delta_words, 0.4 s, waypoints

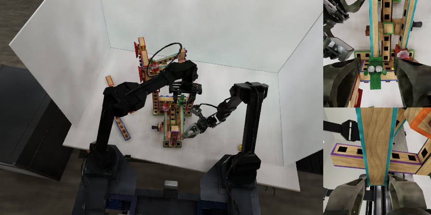R 113 868 342, -88 5 -46, -1 99 14, 31. L 106 789 486, -5 99 -16, -100 -4 3, 49. Camera 996, 1 87 50, 100 -1 0

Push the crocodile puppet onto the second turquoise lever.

R close 31 L left 20 up 65 near 12 tipnear 4 cw 3 tipleft 1 open 1
